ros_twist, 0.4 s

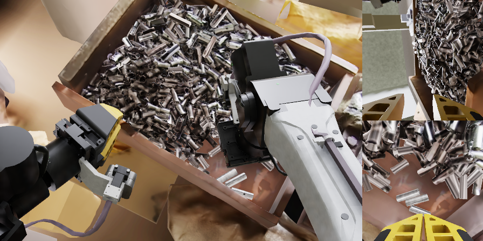R 330 -77 75, 9 4 -100, 45 -89 0, 0. L 292 130 149, 84 -41 -34, -31 15 -94, 27. Camera 108 -28 702, 36 10 -93, 27 -96 0

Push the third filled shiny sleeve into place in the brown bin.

right_twist: {linear: {x: 0.018, y: 0.056, z: -0.070}, angular: {x: -0.13, y: -0.10, z: -1.42}}
right_gripper: {position: 0.000}
left_twist: {linear: {x: 0.000, y: 0.000, z: 0.000}, angular: {x: 0.00, y: 0.00, z: 0.00}}
left_gripper: {position: 0.027}
